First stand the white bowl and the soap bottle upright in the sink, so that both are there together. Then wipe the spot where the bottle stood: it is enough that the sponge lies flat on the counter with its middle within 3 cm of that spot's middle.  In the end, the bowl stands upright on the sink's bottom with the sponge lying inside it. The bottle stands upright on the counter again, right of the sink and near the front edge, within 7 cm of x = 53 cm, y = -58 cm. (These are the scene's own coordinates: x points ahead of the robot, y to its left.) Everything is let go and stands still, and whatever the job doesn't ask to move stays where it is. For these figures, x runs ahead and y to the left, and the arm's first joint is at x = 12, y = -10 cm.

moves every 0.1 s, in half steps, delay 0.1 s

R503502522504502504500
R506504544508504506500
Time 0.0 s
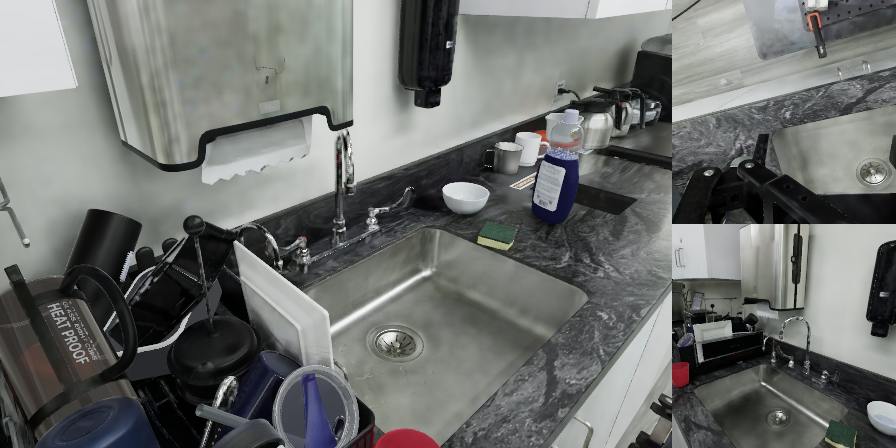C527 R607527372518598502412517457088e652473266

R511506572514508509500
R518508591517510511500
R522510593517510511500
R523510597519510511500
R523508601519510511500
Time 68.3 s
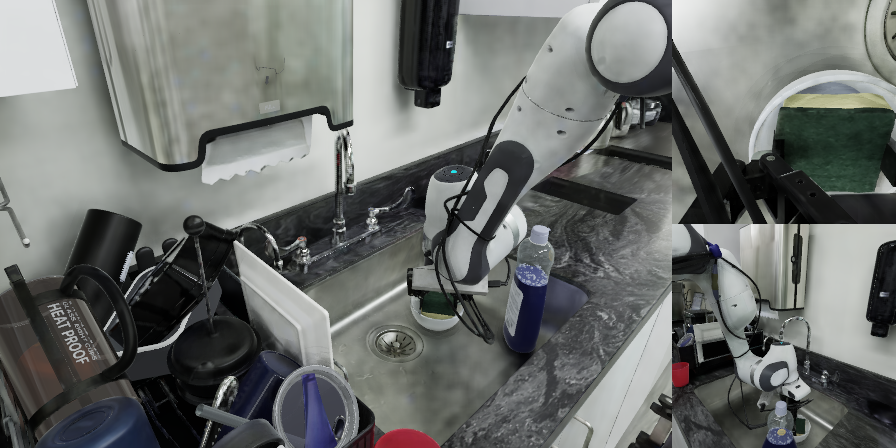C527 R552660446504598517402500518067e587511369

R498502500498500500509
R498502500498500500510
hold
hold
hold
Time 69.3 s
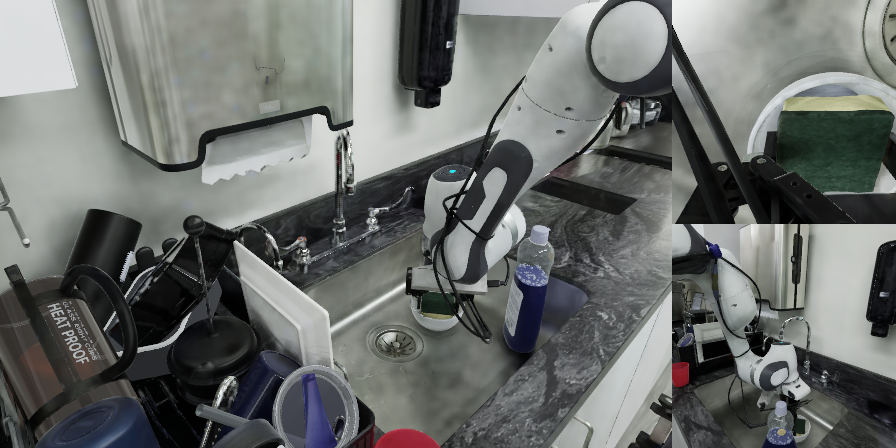C527 R552660446504599517402501518077e588511369

R500478502
R500456500
R500414500500498500489
R502380496498496500489
R503352488496486500492
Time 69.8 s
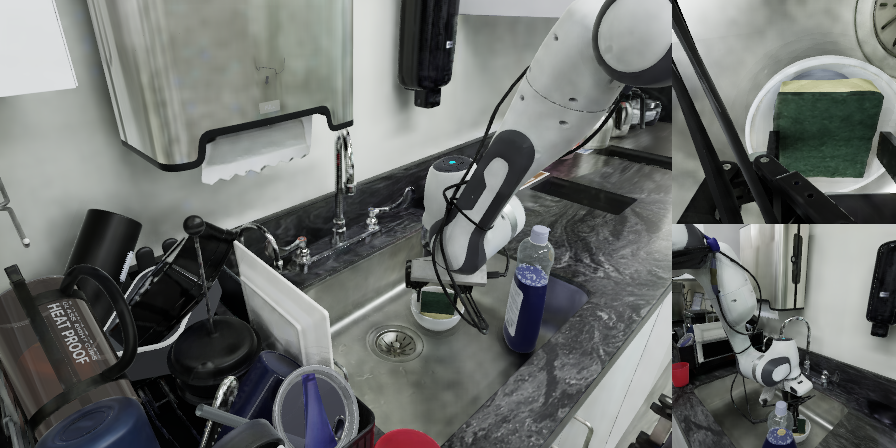C527 R551654448503598517402500518069e589507368

R507336482492476498500
R511332477492470498500
R515332477490468498500
R515338475490466498500
R513342475490466498500
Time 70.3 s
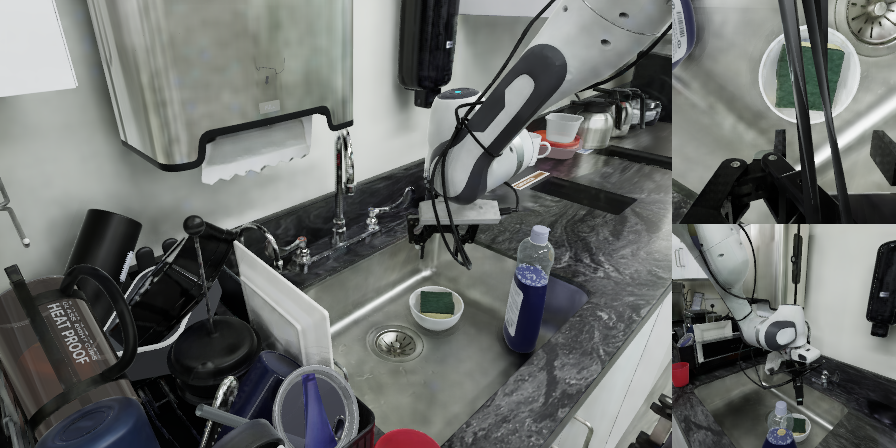C527 R551625449502599513400501502065e598490361

R521346475490464498500
R529350473490464498500
R556366463492464498500
R582382456492464498500
R598422451494470498500
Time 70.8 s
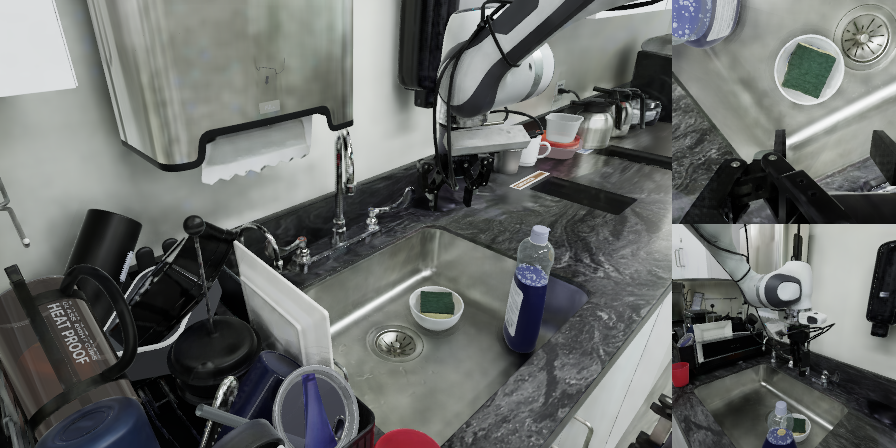C527 R555595446500600506402501478066e608476350

R604456447494476500500
R602480447496480500500
R574496458498488500500
R570502459500490500500
R572506461500492500500
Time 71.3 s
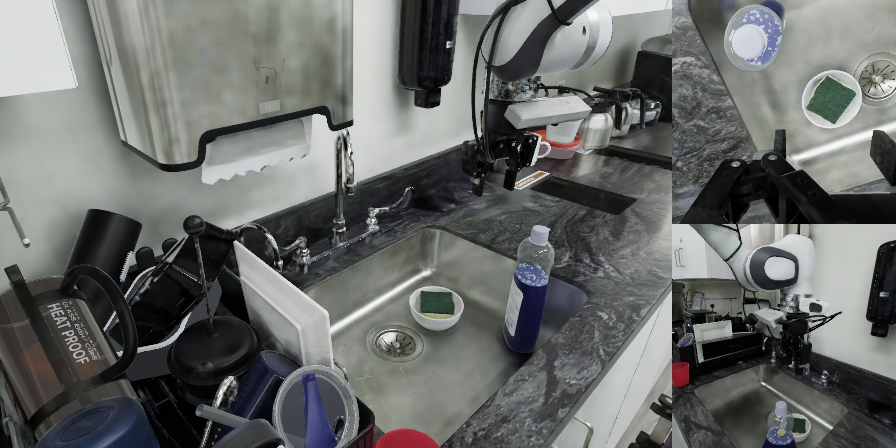C527 R572587439500600501407500463066e616468340

R582508458502490500500
R569504471502494500500
R567510475504496502500
R561514479506496502500
R557518481506496502500
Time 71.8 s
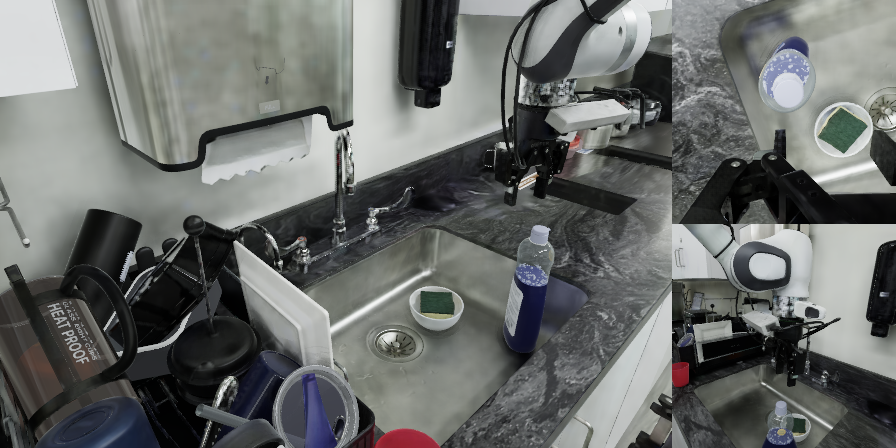C527 R584588432501600497410500457066e619465335

R551518486508496502500
R544514492508498502500
R532516499508500502500
R520518503508500502500
R514518505508502504500
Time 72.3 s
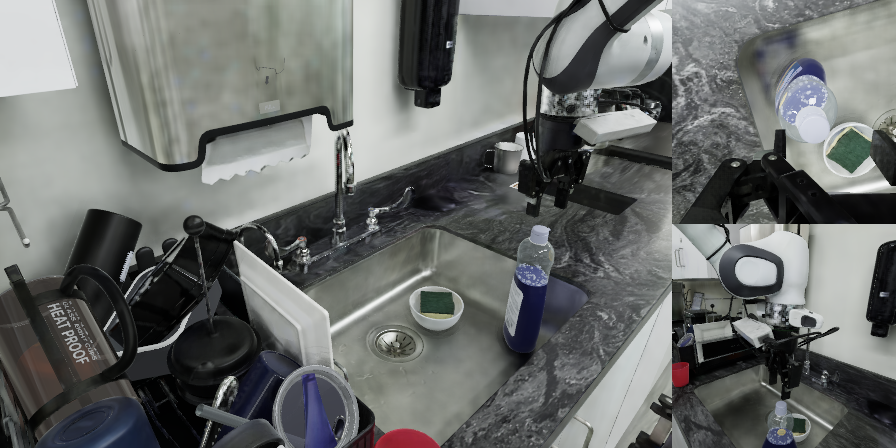C527 R592592428501600496411499454066e621464333

R510520508508502504500
R510520510508502502500
R511522512510502502500
R509520514510502502500
R509516516508502502500
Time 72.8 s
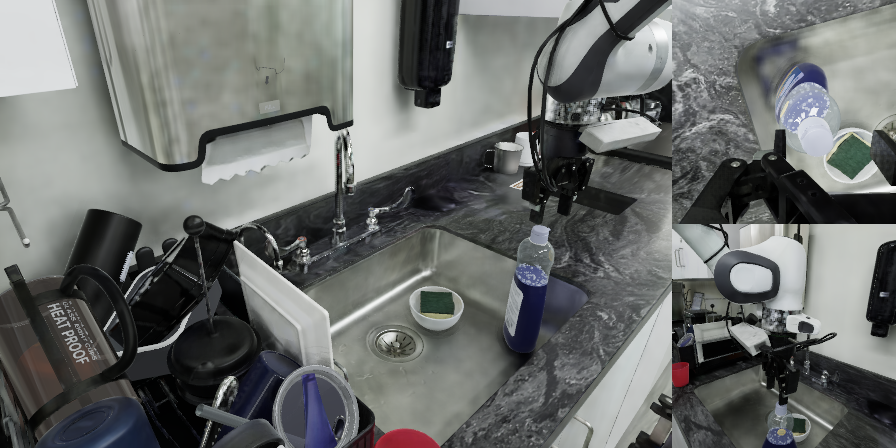C527 R593594426501600496412499453066e621464333

R509512518508502502500
R507510520508504502500
R505510520508504502500
R505510518508504502500
R503508516506502500500
